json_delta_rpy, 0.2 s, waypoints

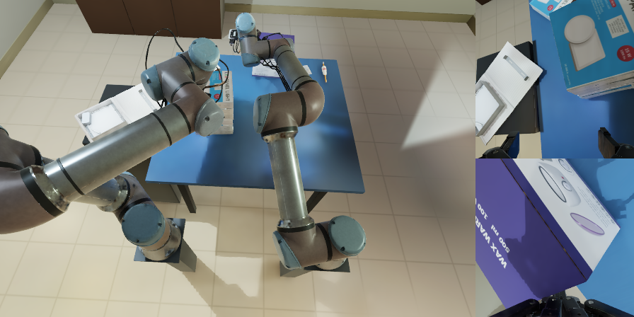R 955 -9 142, 61 -13 -78, -56 62 -55, 0. L 416 231 304, 28 35 -89, -9 -91 -39, 88. Camera -189 28 986, 49 1 -87, 5 -100 2

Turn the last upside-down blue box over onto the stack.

{"right": {"position": {"x": -1.2, "y": -1.9, "z": 3.1}, "rotation": {"roll": 0.1, "pitch": -0.1, "yaw": 0.0}}, "left": {"position": {"x": -0.2, "y": 0.2, "z": -0.1}}}
